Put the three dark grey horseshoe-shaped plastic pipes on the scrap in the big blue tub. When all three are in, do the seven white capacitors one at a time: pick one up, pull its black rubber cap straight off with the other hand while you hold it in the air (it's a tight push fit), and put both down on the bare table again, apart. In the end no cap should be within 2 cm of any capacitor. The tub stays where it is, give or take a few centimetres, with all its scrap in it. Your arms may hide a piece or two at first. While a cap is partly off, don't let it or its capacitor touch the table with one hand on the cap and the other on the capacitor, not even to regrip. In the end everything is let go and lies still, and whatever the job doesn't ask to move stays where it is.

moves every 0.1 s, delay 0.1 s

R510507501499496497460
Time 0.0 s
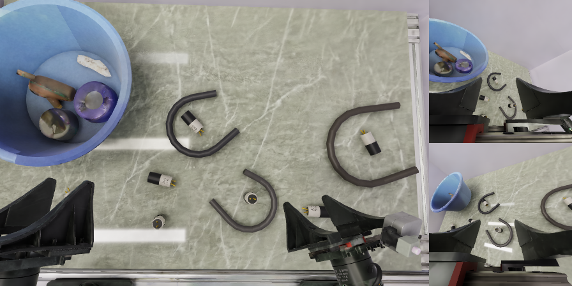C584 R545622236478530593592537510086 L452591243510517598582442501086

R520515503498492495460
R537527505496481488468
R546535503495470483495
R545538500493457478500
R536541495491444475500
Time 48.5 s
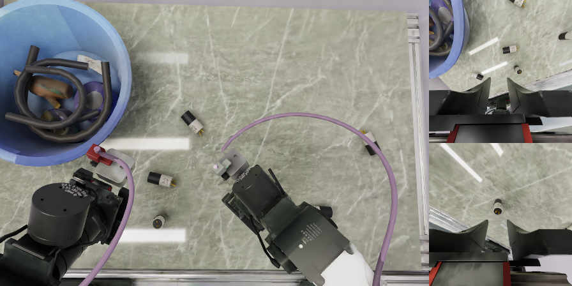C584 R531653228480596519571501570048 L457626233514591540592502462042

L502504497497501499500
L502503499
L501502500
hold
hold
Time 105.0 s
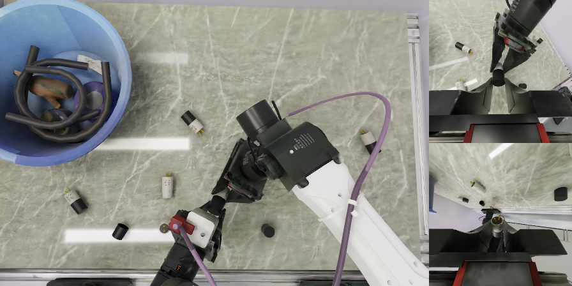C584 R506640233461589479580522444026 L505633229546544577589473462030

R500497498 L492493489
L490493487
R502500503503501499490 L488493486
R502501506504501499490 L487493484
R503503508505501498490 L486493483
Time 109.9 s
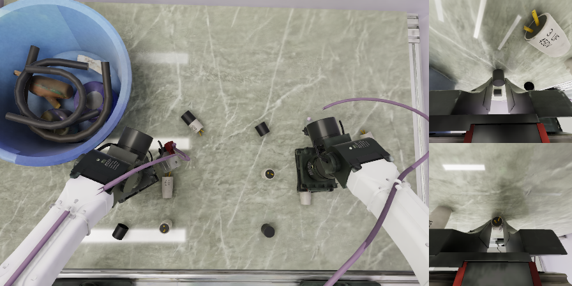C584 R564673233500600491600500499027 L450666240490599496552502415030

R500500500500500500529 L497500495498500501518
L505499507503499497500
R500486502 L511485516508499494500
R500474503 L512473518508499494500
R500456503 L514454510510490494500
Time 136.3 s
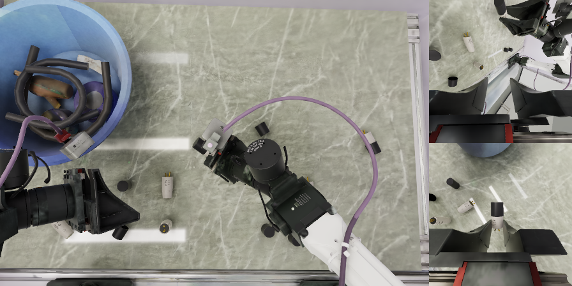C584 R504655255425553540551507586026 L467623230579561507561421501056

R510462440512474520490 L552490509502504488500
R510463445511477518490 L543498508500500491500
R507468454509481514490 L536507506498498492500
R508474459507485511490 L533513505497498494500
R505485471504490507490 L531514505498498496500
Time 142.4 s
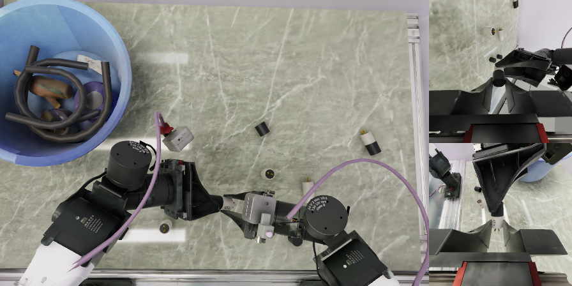C584 R509640231405527517518502598027 L502630232584555503555417494030

L482487501
R501503498 L478486501
R503506498 L475486501
R504509497497501497490 L472486502500498503490
R506512497496501497490 L469485503500497503490
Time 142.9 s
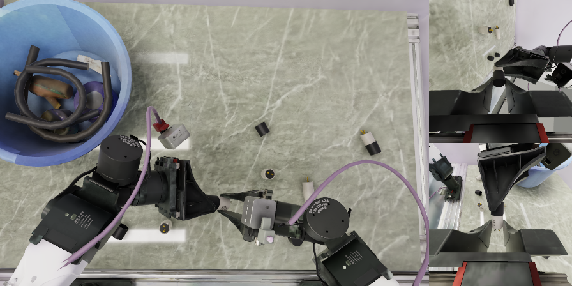C584 R507637232404523516516499599027 L500627233585552500552415493030

R518520499493506494490 L461484507501497508490
R530529500490511492490 L454483510502496513490
R552540508486519487490 L446494525506496528490
R574557515479527482490 L439511538507494543490
R594575524471535477490 L436536553508492556490
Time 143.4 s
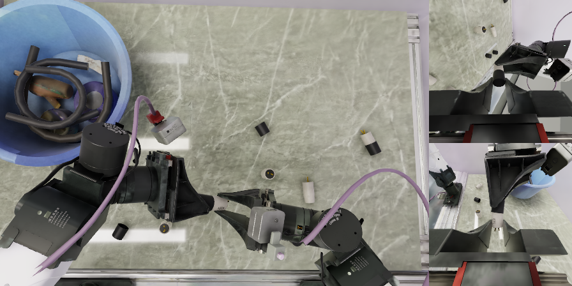C584 R508631235404517521520492598027 L496618237583556500555418484030

R591567525473534480490 L443555552508495563490
R575541524482529484490 L460567541504501562490
R570530526486528486490 L465569541504502560490
R569526532487529485490 L466566543506502553490
R567523537488530485490 L465563546507501546490
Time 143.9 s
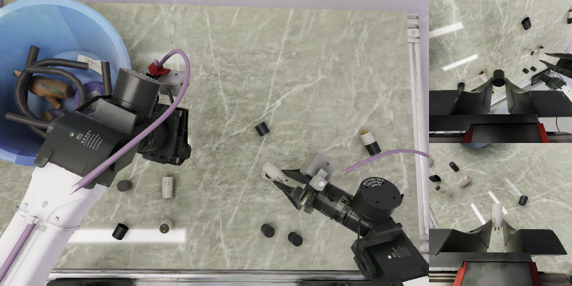C584 R543652245429548551563511577026 L487635261536592513592467480030

R564523541487531484490 L468558539505500533490
R562524540487533484490 L473552534504500522490
R553527535486533484490 L479541523504500513490
R545530530486534485490 L484530518505500508490
R531529518489527489490 L487522511504500506490
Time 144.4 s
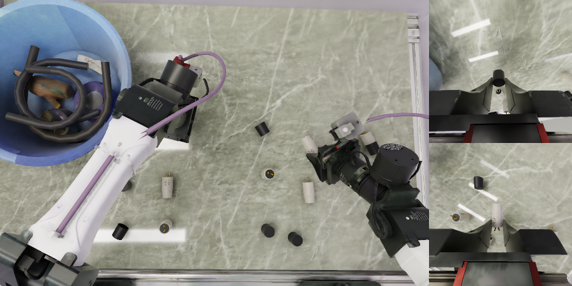C584 R566661259462569562588506547026 L484658272509598516597495477030

R520528510493521492490 L486521505502500506490
R510521504497514496490 L485520502501499507490
R504515504500508499490 L484519500500499507490
R499512503502504500490 L484514499499499507490
R497512501502502501490 L484509499499499507490
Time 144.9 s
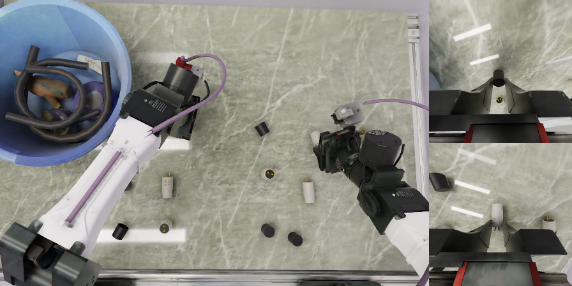C584 R574670262482577561596501527026 L485663275509598519597495477030

R497510499 L484507498499499507490
R496508498 L484506498499499507490
R496505499 L484505498499499506490
R496505497 L484505497499499506490
R496506497 L485505497499499506490
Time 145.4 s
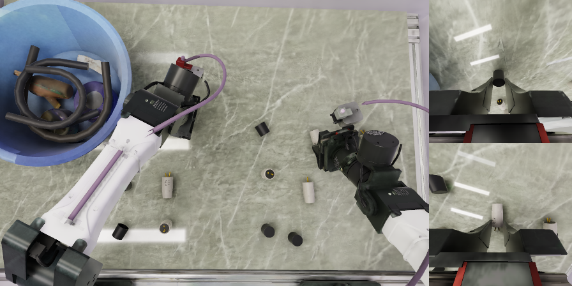C584 R574672263482576562596500527026 L484664275508598519597496477030

R496506496 L488504497499499505490
R497505497 L493501498
R497504496 L497500498
R498504496 L499500497
R499504495 L500500497
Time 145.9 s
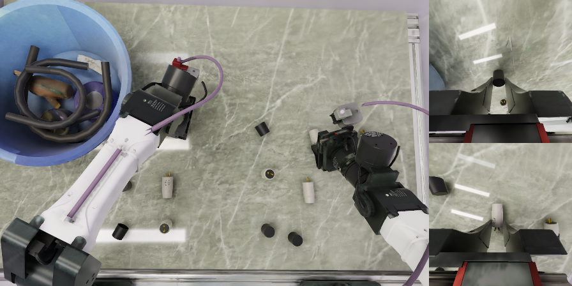C584 R574672263483575564597500526026 L481666275504598520597501478030

R499503496 L500500497
R499503496 L500500497
R500503496 L500499498
R500503496
R500503496
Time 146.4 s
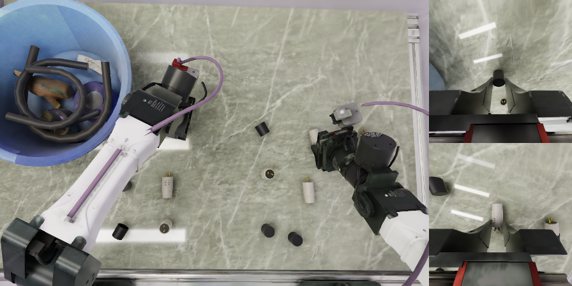C584 R573672263483575564597500525026 L481666275503598519597501478030

R500503496
R500503496
R499503496
R500503496
R500503496
R500503496
R500503497
R500502497
R500502498
R500501498
R500501498
R500501498
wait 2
R500501499499500500523 L501499501500500500527
R500500500500500500523 L501499501500500500527
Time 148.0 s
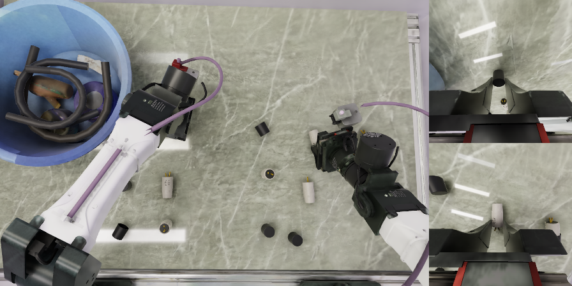C584 R573672263483575564597501525026 L481666274503598519597501478030

R500500500500500500522 L501499501500500499526
R500500500500500500500 L500500500500500500500
R500500500500500500500
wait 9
R501487497 L500488499
R502474493 L500476498
R518464496488496495500 L500458498
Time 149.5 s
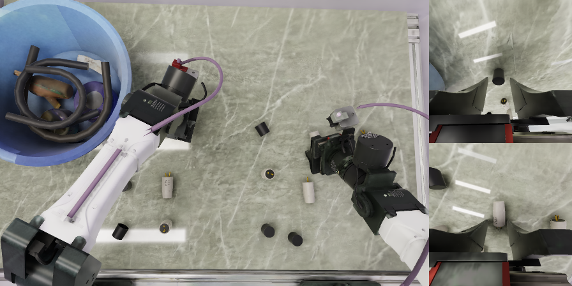C584 R573674259482579559596503526048 L481665274503598518597502478056

R535455505479493489500 L500444498
R554457527474489485500 L499442497
R569471533471486482500 L498445494
R571492519468486482500 L497461491
R568498508468485483500 L497474490
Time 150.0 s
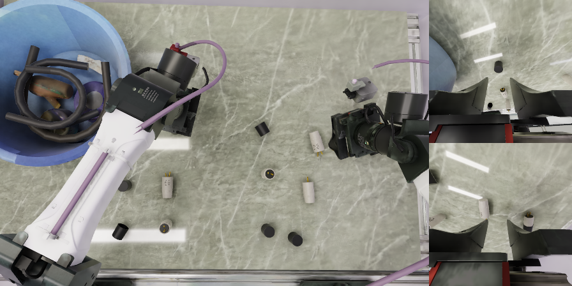C584 R586664264486594531594503533048 L481650276503598519597501478056

R558491504476487486500 L497485491
R551482507484489488500 L498488493
R536480505493492491500 L500488497
R525482504498494493500 L501488501
R516485504502496494500 L501492502
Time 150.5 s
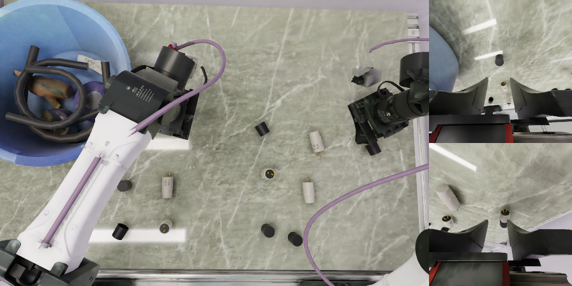C584 R603664265493600499590507542048 L480646273502599517597502477056

R514487509505498495500 L501498502
R513487513507499495500 L501502502
R513488515508499495500 L501503502
R512488515508499496500 L501503502
R510490513507500497500 L501503502
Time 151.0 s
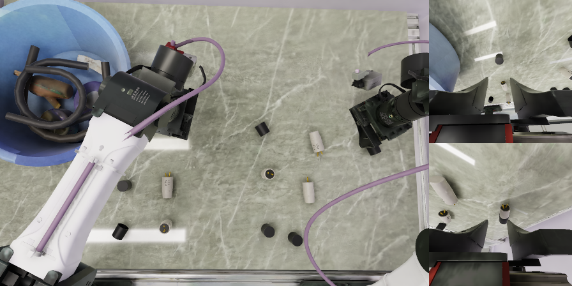C584 R604663264495600496589506545048 L480644273503598518597502478056

R507492510506500498500 L501503502
R503494507504500499500 L501502502
R500496505503500500500 L501502502
R499495503 L501502502
R498496502 L501502502
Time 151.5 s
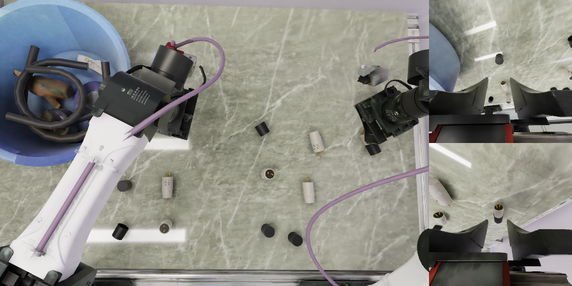C584 R607662266498600500589502545048 L480644273503598518597502478056

R498496501 L501502502
R498496500 L501502502
R498496500 L501502501
R499497500 L500502501
L500502501
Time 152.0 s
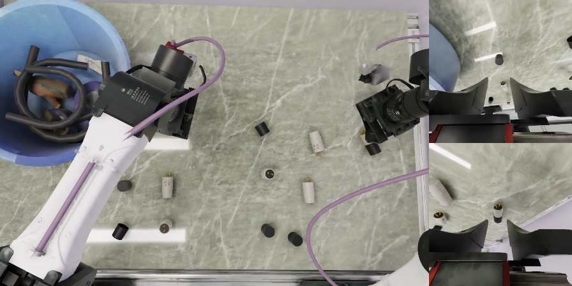C584 R607661267498600501589501545048 L480644274503598519597501478056

L500502500
R499502499 L500502500
L500503500
L500503500
L500503500
L500503500
L500502500
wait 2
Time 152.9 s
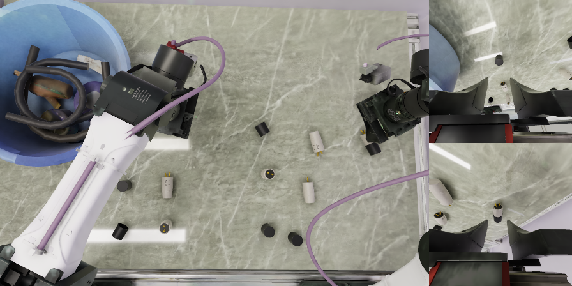C584 R607661267498600502589501545048 L480645274503598519597501478056

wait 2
R500508498499501500500
R501514497499502500500
R502522495499504500500
R502529493498505500500
R502529494499505499500
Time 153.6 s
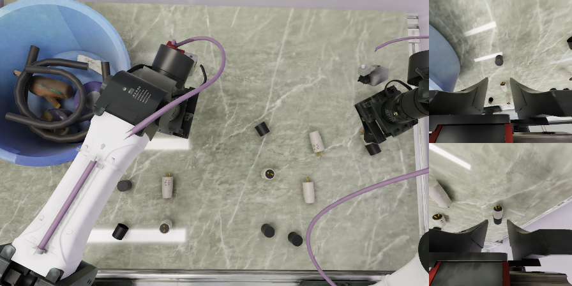C584 R607663266498600501589501545048 L480645274503598519597501478056

R503528497500505499500
R503524499500504499500
R504521499500503499500
R504516499
R503515496498503500500
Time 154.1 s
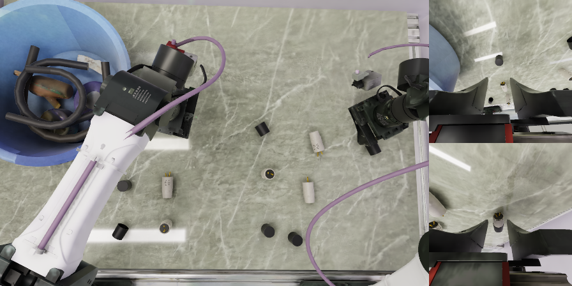C584 R607670266498600503590500543048 L480645274503598519597501478056

R503513495497503500500
R503512494497503500500
R503512493497503500500
R503512493497503500500
R502511493497502500500
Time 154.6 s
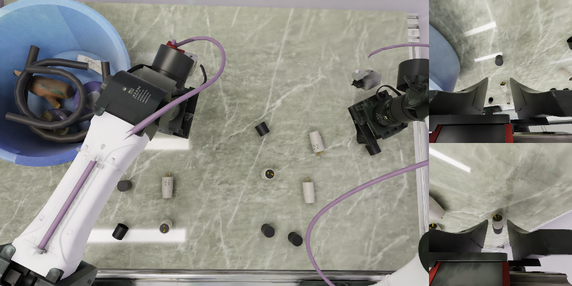C584 R607670267498600504591500543048 L480645274503598519597501478056

R502509496497502500500
R500507498
R500505499
R500502499
hold
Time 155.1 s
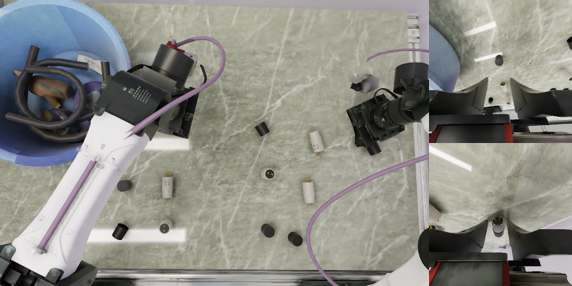C584 R607673265498600501591502540048 L480645274503598519597501478056

R500498501
R500497501
R500498501
R500498501
R500498501
R500498501
R500498501
R500498501
R500498501501499500460
R500497501501499500460
R500498501501499500464
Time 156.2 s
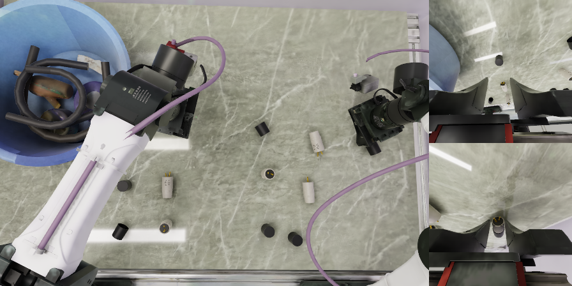C584 R607673265498600501591501540032 L480645274503598519597501478056

R500498501500499500475
R500498501500499500475
R500498500500499500475
R499485500
R499473499500501500490
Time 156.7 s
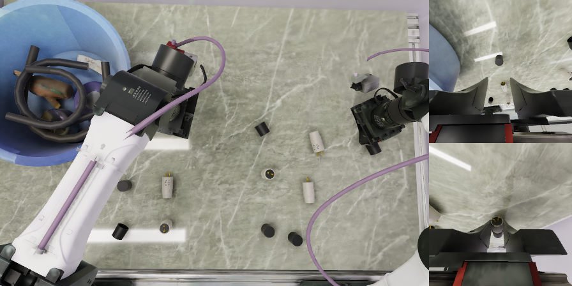C584 R608673265499600501591501540026 L480645274503598518597501478056

R485456494496508502490
R471444488493515504490
R448446477489522507490
R428455466485527509490
R412469456482529510490
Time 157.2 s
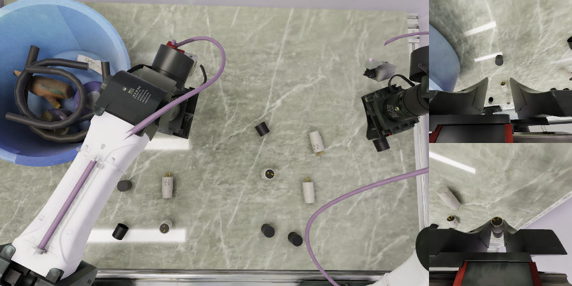C584 R602659266496600499596504529026 L480645274503598518597501478056

R407472454482530510490
R408473457485531509490
R410475456486532508490
R411479456485532508490
R410483457485532508490
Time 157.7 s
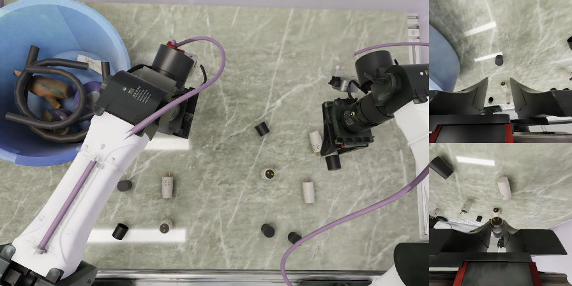C584 R567651253484598485599516499026 L480645274503598518597501478056

R409484459485531508490
R409485461486531508490
R409484466488529508490
R410483468489528508490
R418483472491525507490 L504496489503500498500
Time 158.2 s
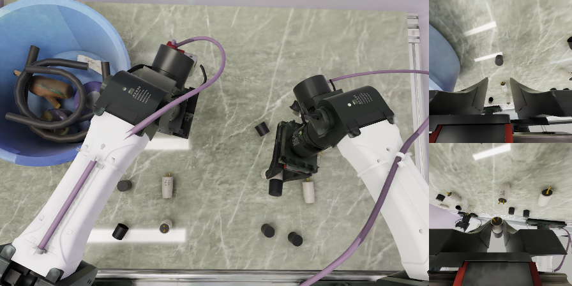C584 R534646240472593476593519468026 L480645274503598518597501478056

R426483474491523507490 L509492479506500497500
R440484480493519506490 L515484461512500493500
R450484484494516505490 L526469452521500488500
R468488489496512504490 L534458447531500482500
R480490493497508504490 L537454449536499479500
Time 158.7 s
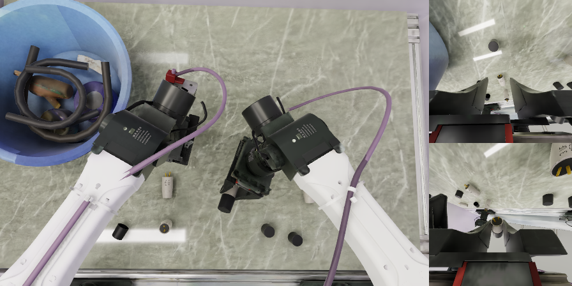C584 R509643233464590476584520450026 L481644258506598521597499476056

R489490497498506504490 L536458452538497477500
R493491497499504504490 L535463454538496477500
R495492496499502504490 L534468455537495477500
R495492496500502504490 L533468456536493477500
R496493496500501503490 L533472466536492475500
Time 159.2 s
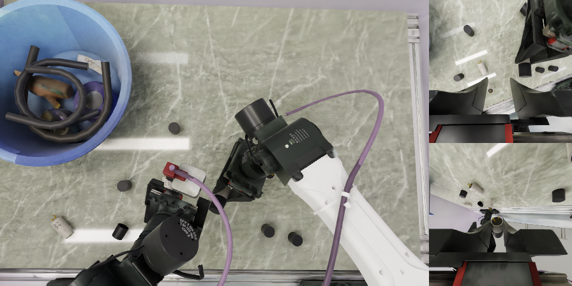C584 R506642233462589476581520445027 L491633229530579554594487467056

R498496497 L532475476537491474500
R498499498 L526488505528489479500
R499502498 L523494530519489483500
R500503498 L520495544512489487500
R500502499 L517499542508492490500
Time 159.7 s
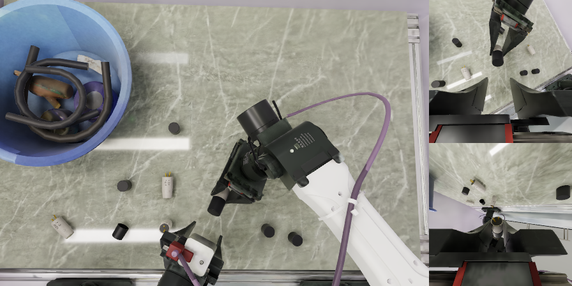C584 R505640232459588477580522444027 L501632220542553574591479463056

L512499526507496493500
L508496514506499494500
L506493507505500495500
L503496504504500497500
L501498503503500498500
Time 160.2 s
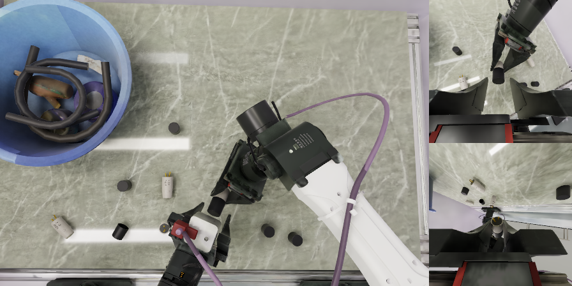C584 R505640232459588477580522444027 L505632227541548578591476467056

L501499503503500498500
L501499503502500498500
L500499502
L500498502
L500498501
